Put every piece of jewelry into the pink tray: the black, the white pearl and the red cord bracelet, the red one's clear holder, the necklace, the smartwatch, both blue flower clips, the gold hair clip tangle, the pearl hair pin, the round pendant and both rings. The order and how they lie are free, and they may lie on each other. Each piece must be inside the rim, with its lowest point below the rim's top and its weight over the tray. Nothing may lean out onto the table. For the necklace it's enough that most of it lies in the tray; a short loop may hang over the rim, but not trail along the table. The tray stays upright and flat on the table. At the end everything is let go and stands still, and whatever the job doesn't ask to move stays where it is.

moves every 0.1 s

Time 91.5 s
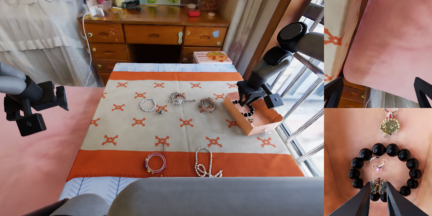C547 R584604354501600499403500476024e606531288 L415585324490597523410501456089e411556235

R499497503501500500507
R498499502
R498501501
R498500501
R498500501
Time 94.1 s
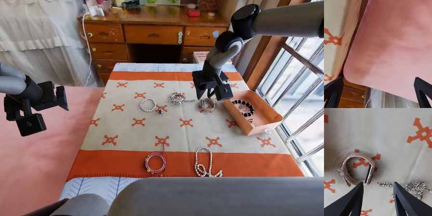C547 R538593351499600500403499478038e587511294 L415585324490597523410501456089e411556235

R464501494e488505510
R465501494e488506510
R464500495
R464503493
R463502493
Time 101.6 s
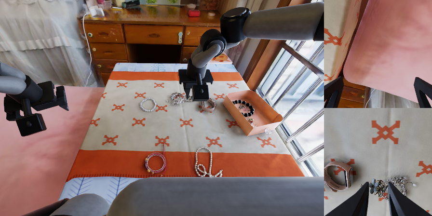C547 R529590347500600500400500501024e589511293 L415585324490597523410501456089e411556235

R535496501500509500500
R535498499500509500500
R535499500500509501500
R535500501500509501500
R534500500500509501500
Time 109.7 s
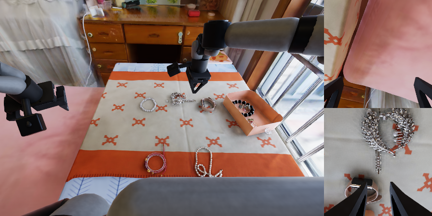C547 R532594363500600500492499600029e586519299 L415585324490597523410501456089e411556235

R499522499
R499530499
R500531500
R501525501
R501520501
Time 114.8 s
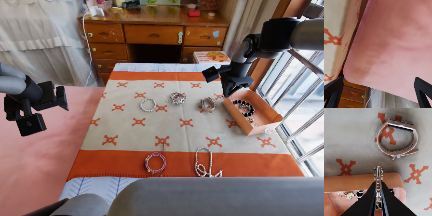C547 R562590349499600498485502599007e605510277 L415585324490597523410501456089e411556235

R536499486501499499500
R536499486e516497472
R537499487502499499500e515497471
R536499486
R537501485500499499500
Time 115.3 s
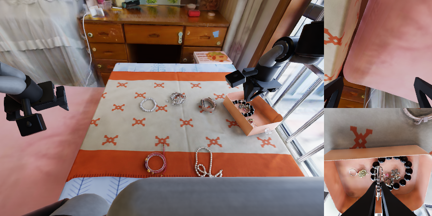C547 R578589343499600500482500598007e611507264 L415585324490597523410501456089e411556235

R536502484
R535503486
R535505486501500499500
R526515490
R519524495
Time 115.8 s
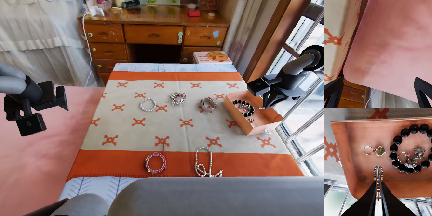C547 R591592336499600500481500598007e614506255 L415585324490597523410501456089e411556235

R509521497
R504518499
R503517502
R502518502
R501518500
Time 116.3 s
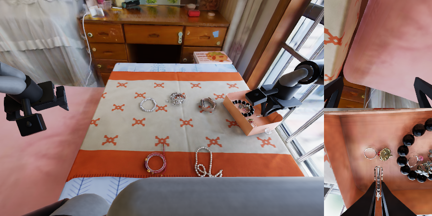C547 R593600335499600499481500598007e614509257 L415585324490597523410501456089e411556235

R501512501
R503509503
R502508502
R502509501
R502508501
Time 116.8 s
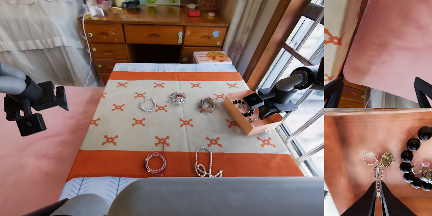C547 R592604335499600499481501598007e614510258 L415585324490597523410501456089e411556235

R502508502
R503508502
R502508502
R502505502501500499514
R502503502501500499511
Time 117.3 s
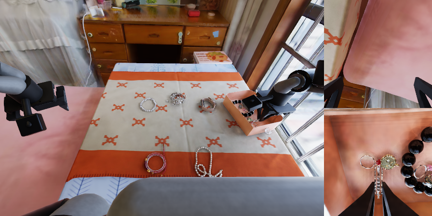C547 R593606336499600499481501598013e614511259 L415585324490597523410501456089e411556235

R502502502501500499507
R502502501
R503502501
R502501501
hold
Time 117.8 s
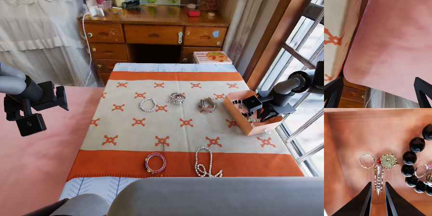C547 R593606336499600500481500598017e614511259 L415585324490597523410501456089e411556235

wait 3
R500490500
R500481500
R500470500
R500463499
R491464502500498501500
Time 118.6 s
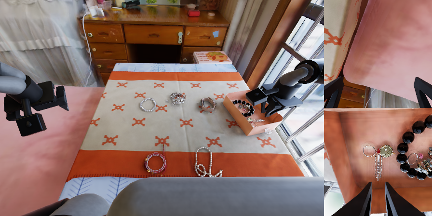C547 R593597336500600500481500598017e614508257 L415585324490597523410501456089e411556235

R481469503500495501500
R470482503499492501500
R465491504499492501500
R460496505500491501500
R461498505499491500500
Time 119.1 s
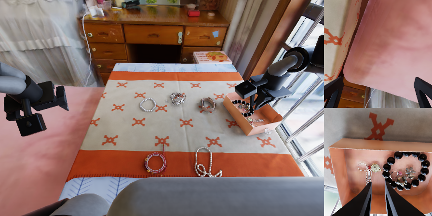C547 R580592338499600500470500595017e612507260 L415585324490597523410501456089e411556235

R462498506500491500500
R462498507500491500500
R462498506500491500500
R463498506500491500500e497510521
R462499504499491500506e496511521
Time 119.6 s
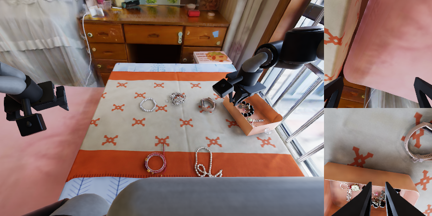C547 R562591342500600502457498590018e610510270 L415585324490597523410501456089e411556235

R463501503498491500506
R464504501498491500506
R464501504499491500500
R465499506499492500500
R465499506499492500500
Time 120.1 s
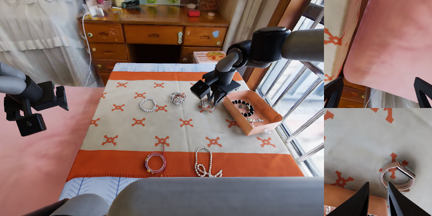C547 R545592344499600500444499583023e605514281 L415585324490597523410501456089e411556235

R465500506499492500500
R465500506499492500500
R464499505500492500500
R464499504500491500500
R464500505499491500500e482513521
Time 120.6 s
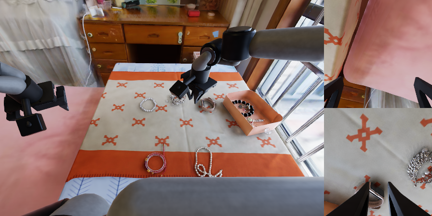C547 R528593347500600501434499575023e597518291 L415585324490597523410501456089e411556235

R465500506499492500500e481513521
R464500504499492500500
R464500503499491500500
R463499504499491500500
R464499504499491500500
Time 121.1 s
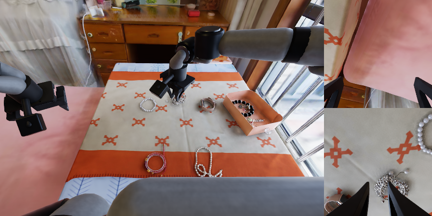C547 R511594350500600500424499565023e586523300 L415585324490597523410501456089e411556235

R477499501499494500500
R480499501499495500500
R480499502499495500500e482497507
R479499504500495500500e480496507
R485498499500496500500
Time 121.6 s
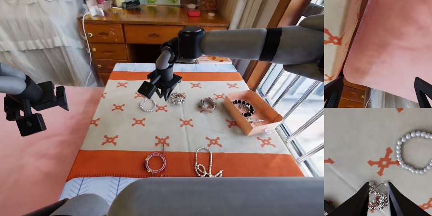C547 R502595352500600500419500559023e578524304 L415585324490597523410501456089e411556235

R487497500500497500500
R489499501499497500500
R488499500499497500500
R489497500
R492496501500498500500e491492501
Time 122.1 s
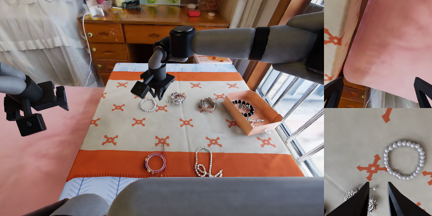C547 R497595352500600500417500556023e574525305 L415585324490597523410501456089e411556235

R495497501e492491500
R495497500500498500500
R492497499
R492499499499498501500
R495499500
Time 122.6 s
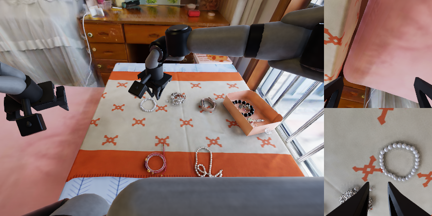C547 R495595353500600500416500554023e571523306 L415585324490597523410501456089e411556235

R498498499
R499497499e498494499
R499497499e497494499
R499498499
R498498499
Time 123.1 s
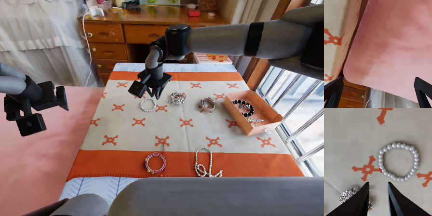C547 R494595353500600500416500554023e570522306 L415585324490597523410501456089e411556235

R498498499
hold
hold
hold
hold
R499511499500500500505
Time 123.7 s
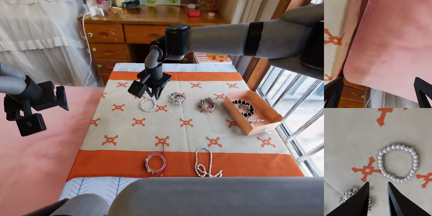C547 R494595353500600499416500554024e570523306 L415585324490597523410501456089e411556235

R497523498500499500505
R497530498
R498532497
R499524499
R499518500
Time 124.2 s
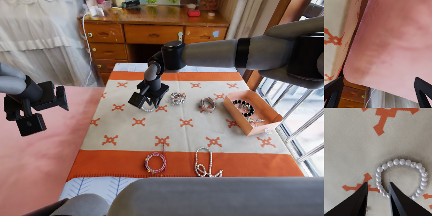C547 R492606352499600499415500553027e568528307 L415585324490597523410501456089e411556235

R500511501
R501508501
R501504501
R501503501
R501502500501500499495
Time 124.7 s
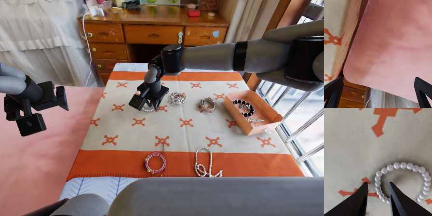C547 R492608352500600499415500553027e567529307 L415585324490597523410501456089e411556235

R501502500501500499495
R500501500500500500490
R500500501500500500490
R500499501500500500490
R500499501500500500493
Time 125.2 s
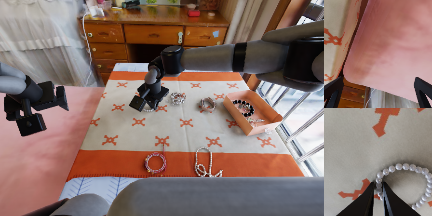C547 R493609352500600499415501553010e567529307 L415585324490597523410501456089e411556235

R500499500500500500494
R500499500500500500495
R500499500500500500495
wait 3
R500495500500500500505
R500491500
R500482500
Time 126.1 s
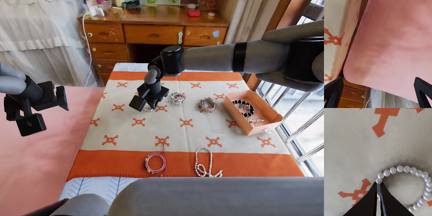C547 R492608352500600499415500553004e567529307 L415585324490597523410501456089e411556235

R499472500
R501467500
R504469501
R504482500
R503492500
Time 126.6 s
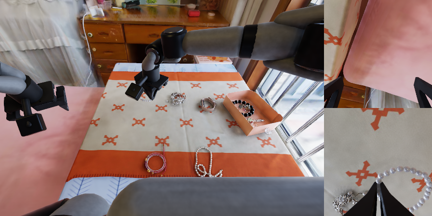C547 R492596353499600501415499553004e568523306 L415585324490597523410501456089e411556235

R502498498
R503499498
R501499499
hold
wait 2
R513496497500498500500
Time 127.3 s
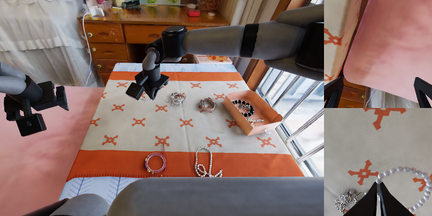C547 R492596352500600500415500552004e570522306 L415585324490597523410501456089e411556235

R526494495500497500500
R537494496500497500500
R539494497501498499500
R538496495501497500500
R535495495501496500500
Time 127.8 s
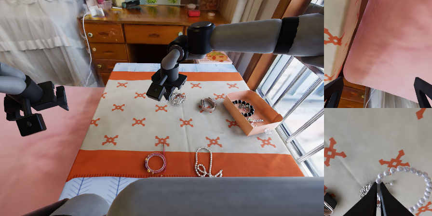C547 R508593348500600499411501546004e582518300 L415585324490597523410501456089e411556235

R537494496500497500500
R536494495500497500500
R536495494501497501500
R536496494501497501500
R537498495501497500500
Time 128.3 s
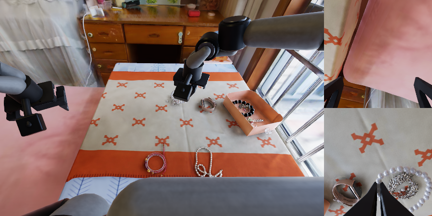C547 R525590345500600499408500540004e594514291 L415585324490597523410501456089e411556235

R537499496501497500500
R537500495501497500500
R538500495501497500500e520500481
R538501495501497500500e519501481
R537501495500497500500
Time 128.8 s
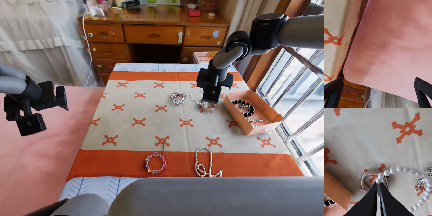C547 R543589342500600500406500534004e603512282 L415585324490597523410501456089e411556235

R537502494500497500500
R536502495501497500500
R537502495501497500500
R537502494500497500500
R538502495500497500500
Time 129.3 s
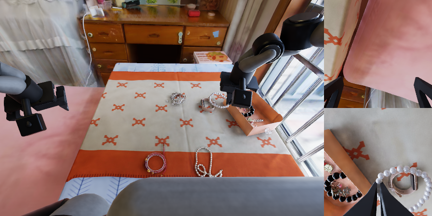C547 R560589339500600500403500526004e608510273 L415585324490597523410501456089e411556235

R539502495500497500500
R538501495500497500500
R538500496501498500500
R537501495501498500500e510503486
R537501494500497500500e509504487
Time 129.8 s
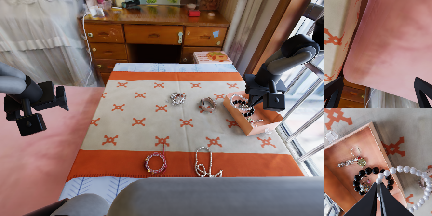C547 R578588337501600500402501520004e612510267 L415585324490597523410501456089e411556235

R538503492500497501500
R536504492500497501500
R535506495
R529509496500500500500
R517509496
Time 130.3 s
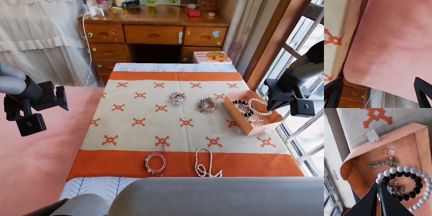C547 R593591334501600500401501515004e615511263 L415585324490597523410501456089e411556235

R508513498
R502515500
R502518500
R500515500
R499510501
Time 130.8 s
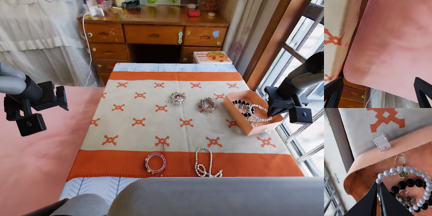C547 R595597333501600500401501516004e615513263 L415585324490597523410501456089e411556235

R499508501
R499507501
R498507501
R498506502
R498506502
